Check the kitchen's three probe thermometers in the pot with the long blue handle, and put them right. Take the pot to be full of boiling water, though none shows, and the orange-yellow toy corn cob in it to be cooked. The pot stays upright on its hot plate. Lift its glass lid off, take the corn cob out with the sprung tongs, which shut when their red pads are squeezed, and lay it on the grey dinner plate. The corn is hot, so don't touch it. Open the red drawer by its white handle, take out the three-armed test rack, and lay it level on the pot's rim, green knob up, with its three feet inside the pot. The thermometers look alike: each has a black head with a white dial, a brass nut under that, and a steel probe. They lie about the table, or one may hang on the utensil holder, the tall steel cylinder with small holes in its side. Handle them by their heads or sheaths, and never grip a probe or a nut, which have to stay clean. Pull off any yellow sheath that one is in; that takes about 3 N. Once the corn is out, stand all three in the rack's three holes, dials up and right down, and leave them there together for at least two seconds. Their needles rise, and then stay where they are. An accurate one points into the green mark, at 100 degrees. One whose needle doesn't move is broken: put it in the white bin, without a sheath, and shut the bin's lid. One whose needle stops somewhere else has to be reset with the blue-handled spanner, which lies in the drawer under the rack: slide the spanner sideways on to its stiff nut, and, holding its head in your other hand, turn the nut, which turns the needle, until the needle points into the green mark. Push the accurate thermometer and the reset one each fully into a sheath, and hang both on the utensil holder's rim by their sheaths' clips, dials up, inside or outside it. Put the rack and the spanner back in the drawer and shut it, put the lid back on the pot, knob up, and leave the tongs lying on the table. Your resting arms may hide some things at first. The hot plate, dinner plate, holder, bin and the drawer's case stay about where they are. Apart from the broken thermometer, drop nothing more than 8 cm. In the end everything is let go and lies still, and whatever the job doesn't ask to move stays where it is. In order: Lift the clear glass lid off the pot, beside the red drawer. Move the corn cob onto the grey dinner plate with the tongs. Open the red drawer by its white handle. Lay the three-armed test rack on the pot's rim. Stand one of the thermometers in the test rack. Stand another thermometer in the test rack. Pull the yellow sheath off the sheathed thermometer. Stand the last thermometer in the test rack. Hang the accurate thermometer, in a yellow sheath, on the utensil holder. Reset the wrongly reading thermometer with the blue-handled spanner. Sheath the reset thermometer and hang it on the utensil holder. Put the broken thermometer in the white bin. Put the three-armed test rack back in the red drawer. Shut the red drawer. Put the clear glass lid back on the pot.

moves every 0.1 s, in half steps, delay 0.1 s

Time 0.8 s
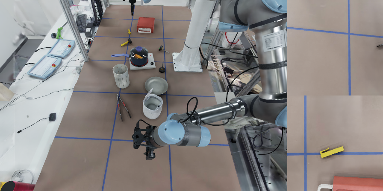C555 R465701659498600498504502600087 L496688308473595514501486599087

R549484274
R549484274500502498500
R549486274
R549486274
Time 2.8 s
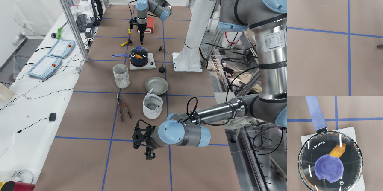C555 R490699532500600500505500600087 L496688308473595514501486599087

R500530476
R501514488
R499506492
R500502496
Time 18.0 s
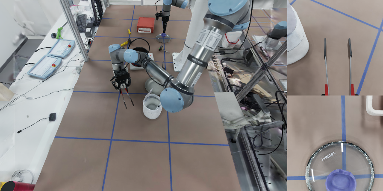C555 R548728626500600500505500600087 L460708413508594466409493459046

L565350665564492542500
L558388691564492538500
L551418708566492536500
L547446725563492534500
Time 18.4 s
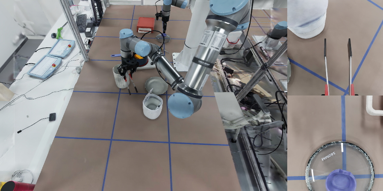C555 R548728626500600500505500600087 L467692433492599491413488453046

L544464731563492532500
L540472735563492530500
L538478737563492530500
L538478739563494530500
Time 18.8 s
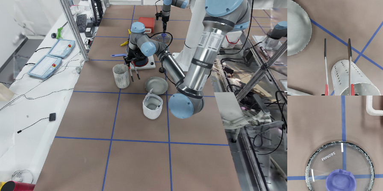C555 R548728626500600500505500600087 L472688461478596516416490447046

L538480739563494530500
L538478741563494530500
L536480740563492530500
L536480740563492530500
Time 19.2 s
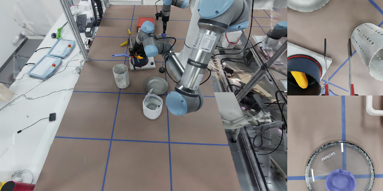C555 R548728626500600500505500600087 L476686490466586539418493443046

L536480738563492530500
L534498714557492527500
L530516692550494523500
L523552636536494517500
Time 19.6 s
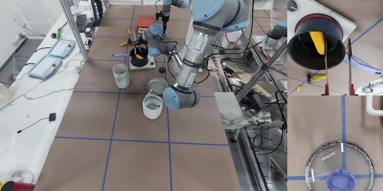C555 R548728626500600500505500600087 L480685517455569557420497439046

L514582589525496510500
L509572549515498507500
L504554524508500503500
L503532510
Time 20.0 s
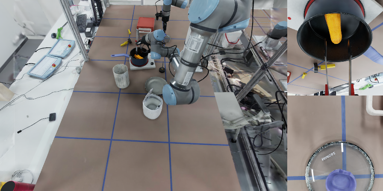C555 R548728626500600500505500600087 L482694528451561562421500438046

L500514504
L500506502
hold
hold
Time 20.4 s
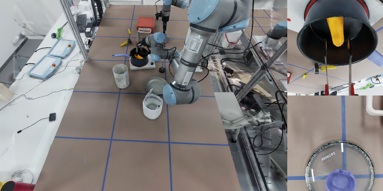C555 R548728626500600500505500600087 L482696528451560563421501438046

hold
hold
hold
L504522500500486502500
L508544499501472506500
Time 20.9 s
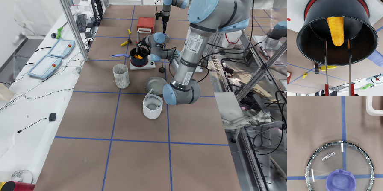C555 R548728626500600500505500600087 L482696528451560563421500438046

L508566499501470506500
L506580499500474504500
L506570499500484504500
L504558500500490502500
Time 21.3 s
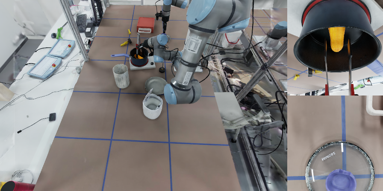C555 R548728626500600500505500600087 L483704528443559557429499430046

L502544500
L502536500
L500524500
L500516500
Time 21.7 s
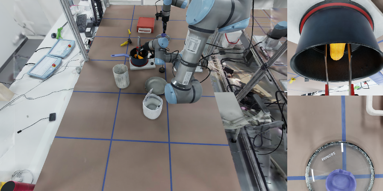C555 R548728626500600500505500600087 L483709528441558556430498428046

L500508500502500500460
L500504500502500500460
L500502500502500500460
hold
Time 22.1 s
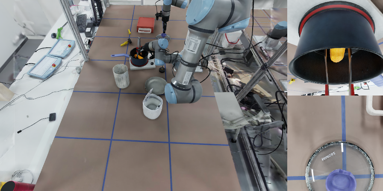C555 R548728626500600500505500600087 L483710528441558556430499428039

L502502500500500500461
L502502500500500500461
L502502500498500500461
hold
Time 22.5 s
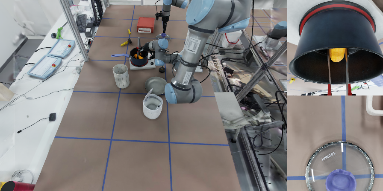C555 R548728626500600500505500600087 L483710528441558556430499428038

hold
hold
hold
hold
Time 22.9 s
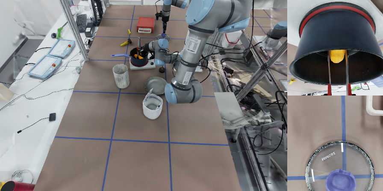C555 R548728626500600500505500600087 L483710528441558556430498428038

hold
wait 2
L498478500
L498460500
L498420500
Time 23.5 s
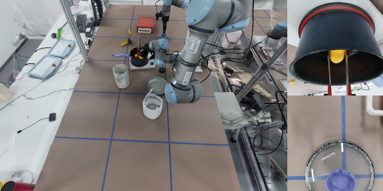C555 R548728626500600500505500600087 L484709528441558556430498428038

L498388500
L498358496
L499340494
L516358456502502500490
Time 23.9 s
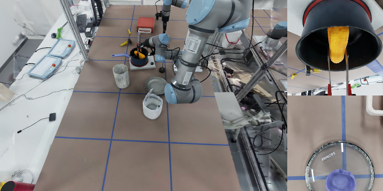C555 R548728626500600500505500600087 L484696529441558556430498428038

L533380421
L551418381502506500490
L565448353500506500490
L573472337500508500490
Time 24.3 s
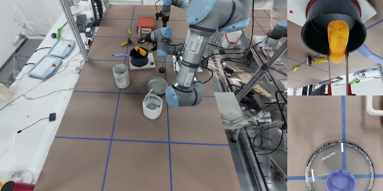C555 R548728626500600500505500600087 L488683518442558557429498429038

L581488332500508500490
L582506328500508500490
L582518328500508500490
L581534330502508500490
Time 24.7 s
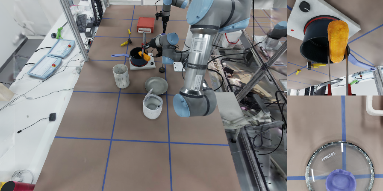C555 R548728626500600500505500600087 L497683498444559558427498432038

L579546332502508500490
L577560334502508500490
L575570338502508500490
L573582339500508500490
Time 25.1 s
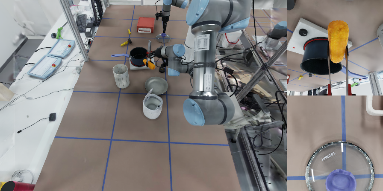C555 R548728626500600500505500600087 L507689478446558561425499434038

L573588339500508500490
L567594351500508500490
L562596364500508500490
L545598399
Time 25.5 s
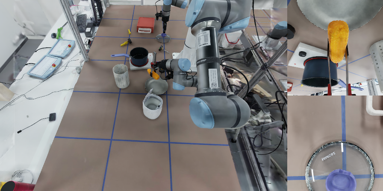C555 R548728626500600500505500600087 L515700460448558562423498437038

L532600429
L520584456
L510568475
L505550489
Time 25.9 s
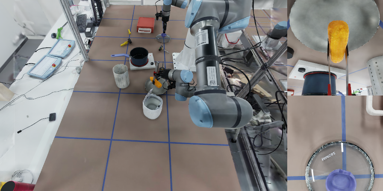C555 R548728626500600500505500600087 L519711452449558563422498438038

L502536496
L502524498
L502514500
L500508500500500500514
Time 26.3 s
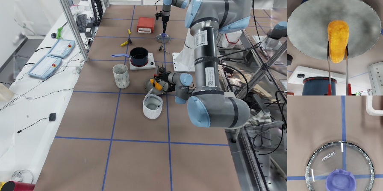C555 R548728626500600500505500600087 L519715451449558563421498438038

L500504500500500500508
L500502500500500500508
L500500500500500500508
L500500500500500500508
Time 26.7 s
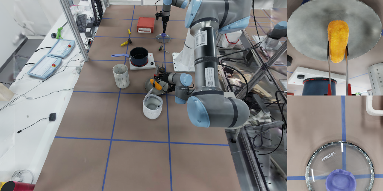C555 R548728626500600500505500600087 L519715451449558563421498438049

hold
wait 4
L500460500
L500422500
L472398480489500493500
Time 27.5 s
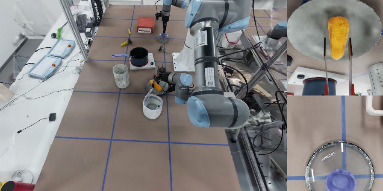C555 R548728626500600500505500600087 L519713451449558563421498438046

L444388459477502486500
L401414429458504478500
L371442404443504471500
L349468383432506464500
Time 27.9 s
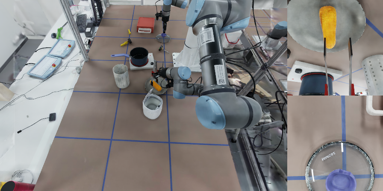C555 R548728626500600500505500600087 L511702446454568556420495440046

L336480373428506460500
L329486367426504459500
L327486367426504459500
L325488368426504459500
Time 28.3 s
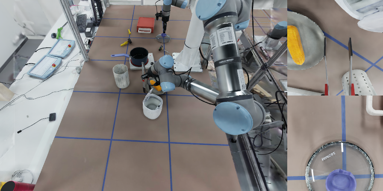C555 R548728626500600500505500600087 L491702432467589532417489445046

L325494366426504457500
L331514369421506453500
L336536373419508449500
L359576389417508445500
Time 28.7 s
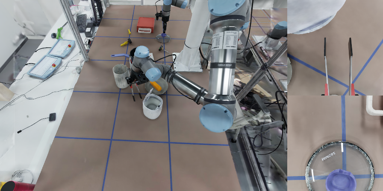C555 R548728626500600500505500600087 L470703416484599501414487451046

L378610403416510441500
L409644424420508441500
L432668442422508443500
L456672460433508448500
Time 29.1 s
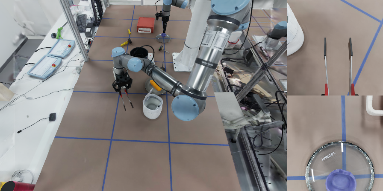C555 R548728626500600500505500600087 L455718404506595468410492458046

L469668471442508455500
L482644482459506466500
L491624487472504477500
L497592492483502486500
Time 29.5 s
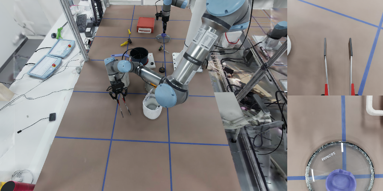C555 R548728626500600500505500600087 L451737401521582447408499462046

L500568496491502493500
L500548498
L500534500
L500522500
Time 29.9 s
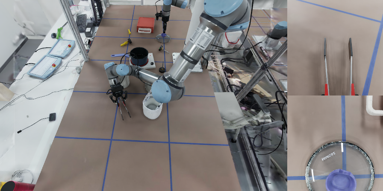C555 R548728626500600500505500600087 L451745400523580444407500462046

L500514502
L500508502500500500528
L500504502500500500528
L500502500500500500528
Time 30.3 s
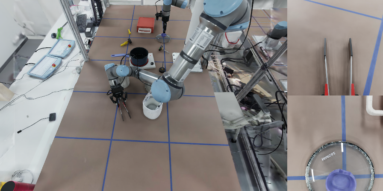C555 R548728626500600500505500600087 L451747400523580444407500462046

L500500500500500500528
L500500500500500500520
L500500500500500500505
hold
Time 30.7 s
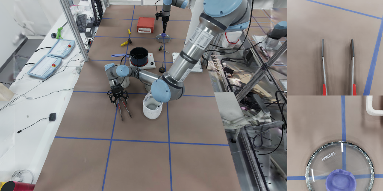C555 R548728626500600500505500600087 L451747400523580444407500462074

hold
R465492513500502500460 L497478506
R432484528500502500460 L495456513
R388474549500504500460 L492436519
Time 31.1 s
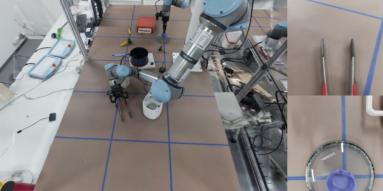C555 R546727626500600500506500600087 L451747401523580444407501462075

R355468566 L488420523
R334462576500506500462 L490432517
R323458581500506500476 L491452511
R328458578500506500490 L495470507
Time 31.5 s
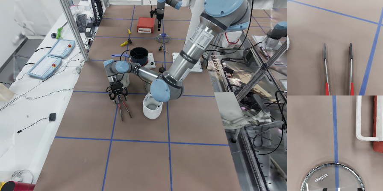C555 R529723634500600500507500600047 L451739404523580444407501463075

R336458573500506500493 L494482503
R379468555 L496490500
R419478538 L496492498
R454488522 L496494498
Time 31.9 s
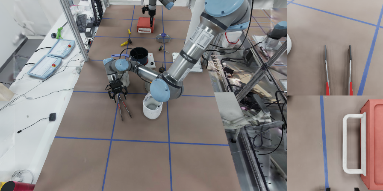C555 R511719642500600500509500600040 L450737404523580444407501463075

R477494512 L498496498
R490498505
hold
R508502497
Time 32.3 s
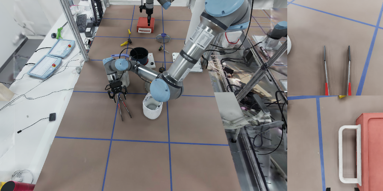C555 R507718644500600500510500599040 L450736404523580444407500462075

R510502495
R510502495
R510502495
R506502497
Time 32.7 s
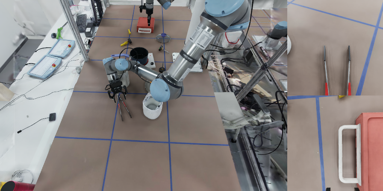C555 R508718643500600500510500599040 L450736404523580444407500462075

hold
hold
hold
hold
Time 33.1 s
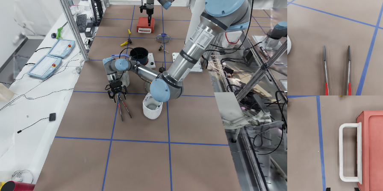C555 R509718643500600500510500600040 L450736404523580444407500462075

hold
R472528505
R447558509
R425588513
R409610514
R423616513
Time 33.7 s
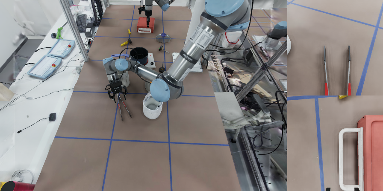C555 R503726644500600500510500600040 L450736404523580444407500462075

R439614510
R460592506
R478572502
R490552501
